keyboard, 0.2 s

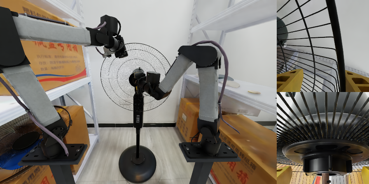R -8 157 693, -47 -6 88, 14 98 14, 82. L -94 -49 676, 20 9 98, -30 -94 15, 44. Camera 1127, 0 32 95, 100 -2 0

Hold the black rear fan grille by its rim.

R> a1 r1 w4 x1 L> d1 x1
